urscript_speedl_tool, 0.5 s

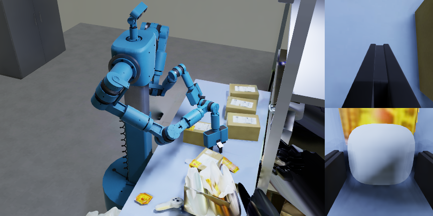R 314 1309 1456, 10 99 -10, -89 5 -45, 54. L 248 1196 1737, 44 88 -20, -33 -5 -94, 0. Base. Camera 1330, 0 56 83, 100 0 0

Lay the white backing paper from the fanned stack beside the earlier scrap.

speedl(in_tool([0.001, -0.003, -0.003, 0.00, 0.00, 0.00]), a=5) # right
rq_move(27) # right
speedl(in_tool([0.000, 0.000, 0.000, 0.00, 0.00, 0.00]), a=5) # left
rq_move(255) # left
set_base([0.000, 0.000, 0.000])
